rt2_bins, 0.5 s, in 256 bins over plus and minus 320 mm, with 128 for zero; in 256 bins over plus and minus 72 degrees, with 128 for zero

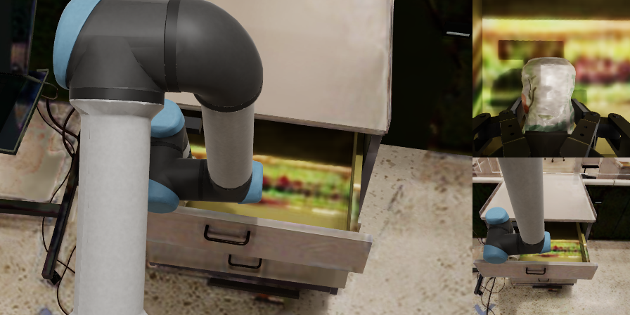R 540 163 600, 21 -1 -98, -6 -100 0, 57. Camera -247 -56 1764, 59 7 -80, 12 -99 0

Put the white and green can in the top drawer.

0 128 128 128 128 129 128 8
